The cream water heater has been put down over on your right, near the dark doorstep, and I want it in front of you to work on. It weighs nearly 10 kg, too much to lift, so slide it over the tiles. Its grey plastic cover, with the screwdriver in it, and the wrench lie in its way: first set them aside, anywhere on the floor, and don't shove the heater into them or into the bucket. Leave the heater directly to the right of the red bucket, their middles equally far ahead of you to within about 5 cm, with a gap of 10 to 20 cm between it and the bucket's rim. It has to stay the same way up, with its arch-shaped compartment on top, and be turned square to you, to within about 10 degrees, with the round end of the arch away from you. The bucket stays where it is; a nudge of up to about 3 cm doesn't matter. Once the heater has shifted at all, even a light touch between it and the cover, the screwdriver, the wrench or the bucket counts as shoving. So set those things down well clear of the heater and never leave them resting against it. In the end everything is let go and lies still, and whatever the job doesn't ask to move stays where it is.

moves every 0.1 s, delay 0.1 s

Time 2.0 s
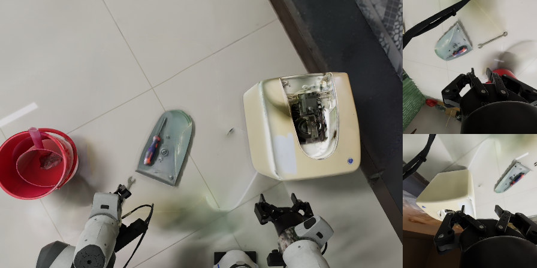C586 R572735215500587549400500500088e556693065 L452773214499595531423519439040e416677086

L522527503497491495500
L521529503497490495500
L519529503498491496500
L519530502498491496500
L517531502497491496500
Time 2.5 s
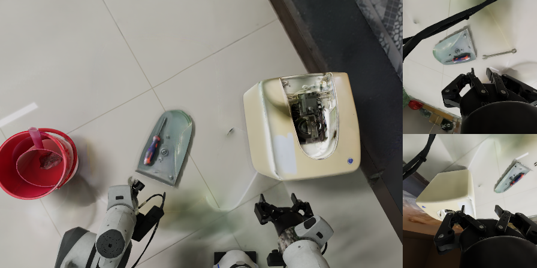C586 R572735215500587549400500500088e556693065 L462788215501597526437521425040e422671102

L516531503497491496500
L516531504498491496500e512495542
L515531503498491496500
L514529502498492497500
L509518503499495498500
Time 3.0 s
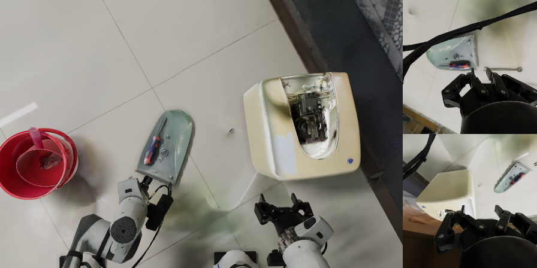C586 R572735215500587549400500500088e556693065 L470804215505598522452521415040e426668122

L507514503500496498500
L507515501499496498500
L508516500499496498500
L506511504499497498500
L505509502500498499500
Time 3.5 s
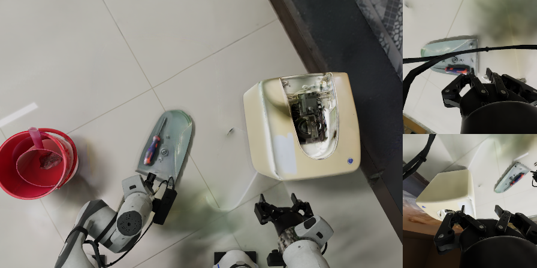C586 R572735215500587549400500500088e556693065 L473812216507598520460521411040e424668137

L506509499500498499500
L504510500500498499500
L504508501499498500500
L504506501499498499500
L503505501
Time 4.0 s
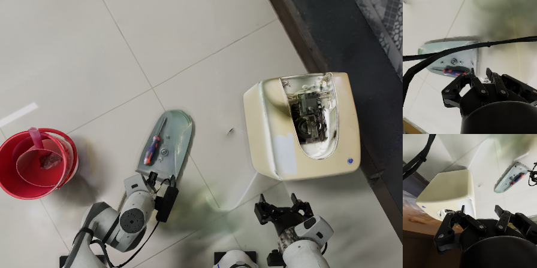C586 R572735215500587549400500500088e556693065 L476816216507598519464521409040e430670139

L500504501
hold
hold
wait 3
L499502501
L497505501
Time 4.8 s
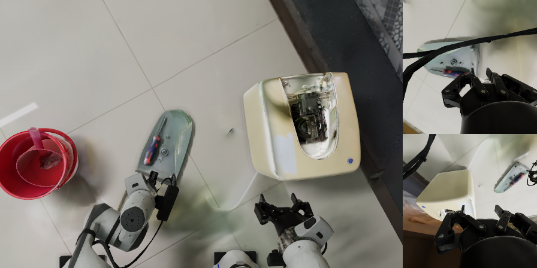C586 R572735215500587549400500500088e556693065 L476817216508598519464521409040e432671140

L496506501
L498506501
L499506501
L498505502
L499505502
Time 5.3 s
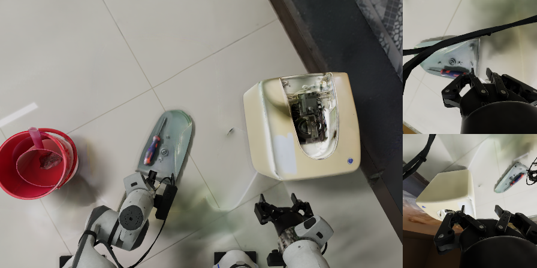C586 R572735215500587549400500500088e556693065 L474820217508598519464521409040e435672141

L501506502
L501506502
L501506502
L501506502
L500506502
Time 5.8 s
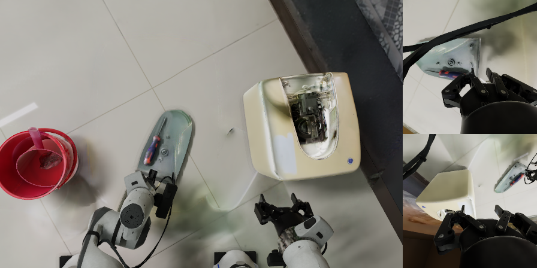C586 R572735215500587549400500500088e556693065 L475823217508598519464521409040e438674143

L501506502
L502506502
L500506502
L500506502
L501506502
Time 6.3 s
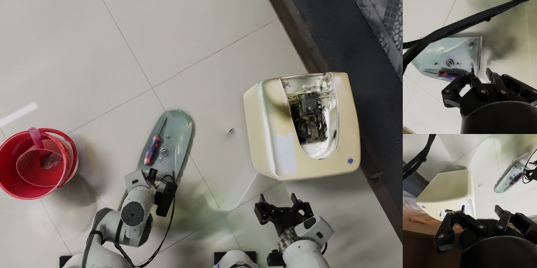C586 R572735215500587549400500500088e556693065 L475827218507598519464520409040e441676145

L501506502e511505500
L501503502e509504498
L503500500
hold
L498499501
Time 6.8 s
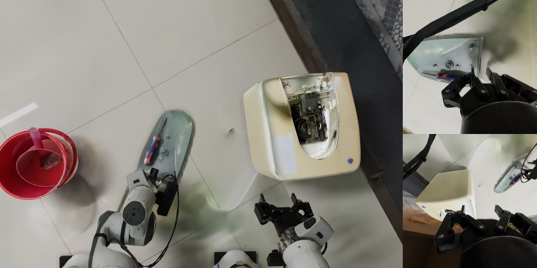C586 R572735215500587549400500500088e556693065 L475828218508598519464521409040e444677146

hold
hold
L500499499500500500460
L500500500500500500460
L499500500500500500463
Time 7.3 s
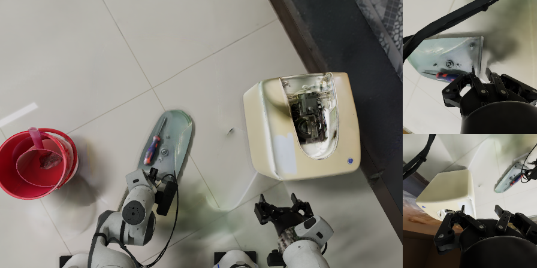C586 R572735215500587549400500500088e556693065 L475828219508598519464521409032e443677146

L500500500500500500473
L500500500500500500484
L500500500500500500494
L500500500500500500495
L500500500500500500495
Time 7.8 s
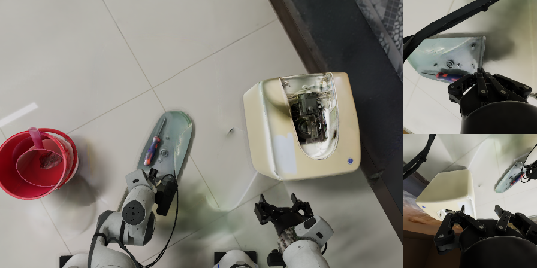C586 R572735215500587549400500500088e556693065 L475828218508598519464521409005e443677145

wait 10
L500492501501500502495
L500484501501500503495
L501479498501500504495
L498479498501500504495
L498488500
L500496500
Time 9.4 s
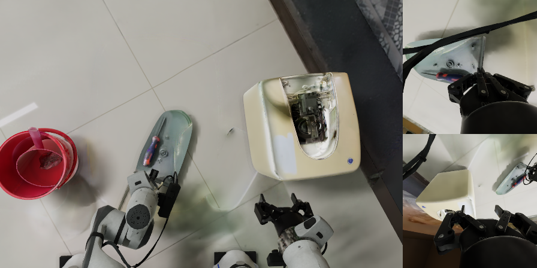C586 R572735215500587549400500500088e556693065 L475821218502598521463520409005e441674137

L498501502
L499500502
hold
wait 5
L496500510
L491500520500499500495
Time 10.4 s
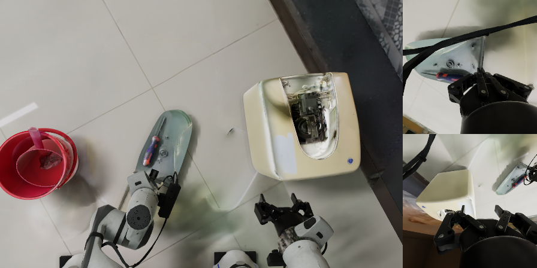C586 R572735215500587549400500500088e556693065 L475820219502598521463520409005e441674137

L486500530500498500495
L486501531500498500495
L488501528500498500495
L487501528499498500495
L487500529
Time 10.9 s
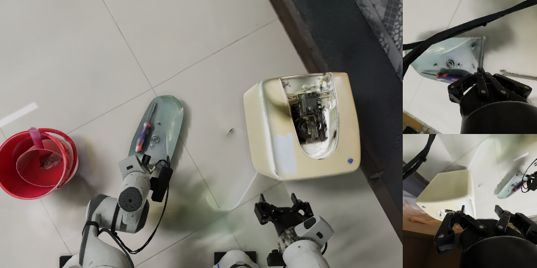C586 R572735215500587549400500500088e556693065 L467820233501598522466521408005e443677144

L487500530499498500495
L487501529
L488501530500498500495
L487500530
L487500530500498499495
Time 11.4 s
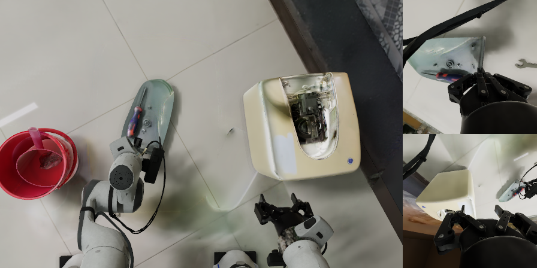C586 R572735215500587549400500500088e556693065 L459820249500598522469521407005e445681152

L488500529e508511514
L486501529499498500495e510512514
L488501530
L487499532500498500495
L485499530
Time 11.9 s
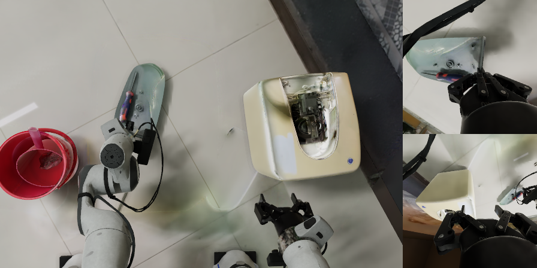C586 R572735215500587549400500500088e556693065 L452821264499598522473521406005e448686160

L487500528499498499495
L488500530
L486500531500498500495
L486500531e504516517
L488500530500498500495e505518516
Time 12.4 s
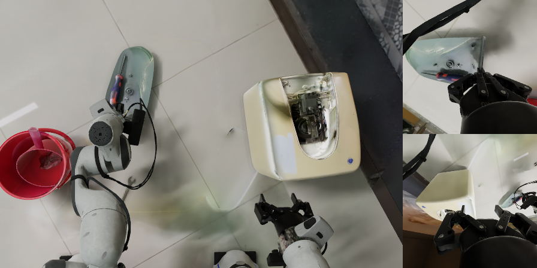C586 R572735215500587549400500500088e556693065 L444821280498598522476521405005e448693170

L488500530
L485499530499498499495
L485499531
L486499531499498500495
L487500531500498500495
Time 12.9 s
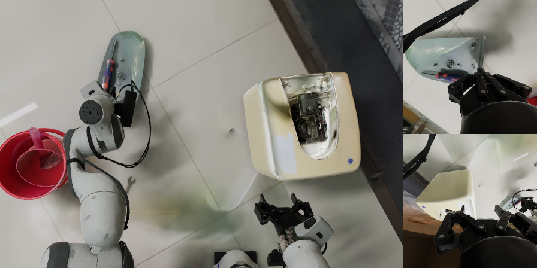C586 R572735215500587549400500500088e556693065 L437821295498598521480521404005e448701179

L487499531500498500495
L485498530500498500495e496520518
L485499530499497500495e495523519
L487499531
L487499531500498500495
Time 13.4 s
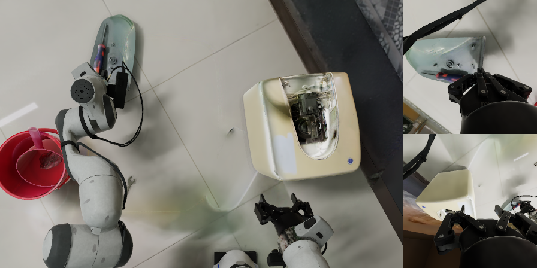C586 R572735215500587549400500500088e556693065 L430821311497598521483521404005e445712188

L484500529
L488501524499498500495
L491502520
L493499514
L494503508
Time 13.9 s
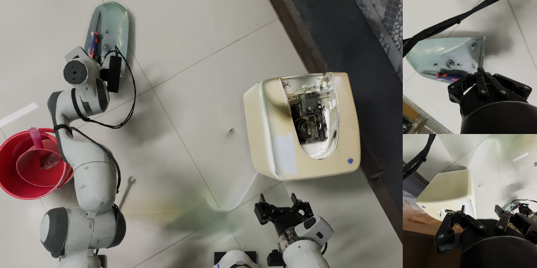C586 R572735215500587549400500500088e556693065 L424823323497598521486520403005e439722197

L496506505500499500495
L496508506
L496505506e500512504
L497501504e502509502
L498502501
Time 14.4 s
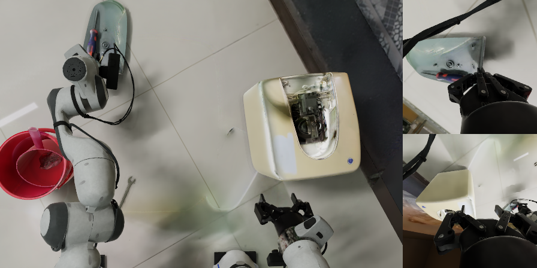C586 R572735215500587549400500500088e556693065 L423826326497598521486520403005e438727199

L498504501
L496505501
L497503502
L499500502
hold
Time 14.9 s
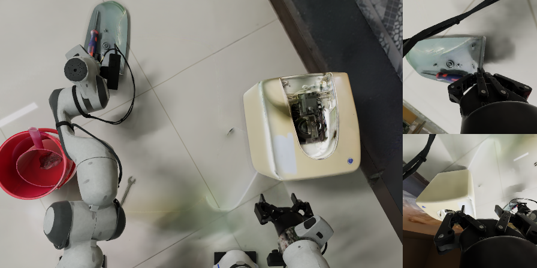C586 R572735215500587549400500500088e556693065 L423829326497598521486520403005e438729199

L498499500
L498499500
L498499500
L498499500
hold
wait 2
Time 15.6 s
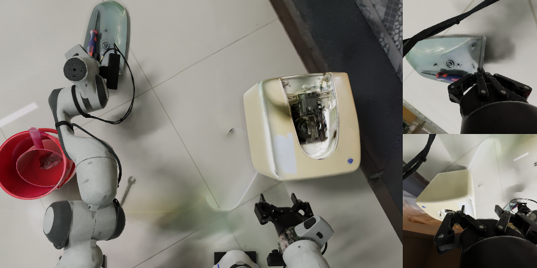C586 R572735215500587549400500500088e556693065 L422829326497598521486520403005e438729199

hold
R500500500500500500460 L500499500500499500535
R500500500500500500460 L500499500500499500535
R500500500500500500460 L500500500500500500533
R500500500500500500467 L499502499500500500523
R500500500500500500477 L499502499500500500513
